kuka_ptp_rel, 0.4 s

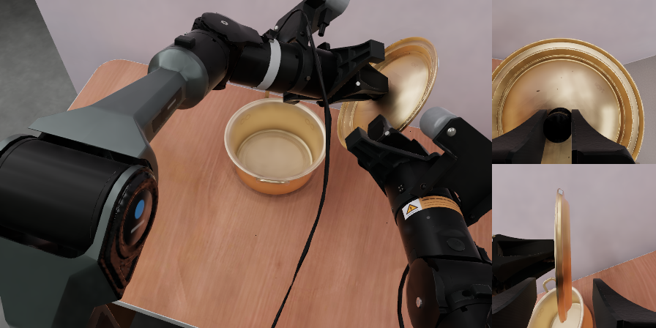R joints 15 64 -30 5 -12 32, 335 -57 226, 91 27 -31, 5 -83 -55, 51. L joints -3 97 -68 -72 56 36, 412 -15 223, 43 -78 -45, -17 -56 81, 23. Camera -27 10 658, 53 17 -83, 31 -95 0

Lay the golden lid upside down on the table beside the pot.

R: PTP_REL {A1 0.25, A2 6.83, A3 -1.68, A4 -0.03, A5 -5.31, A6 0.20}
R: GRIP(49.6)
L: GRIP(0.0)
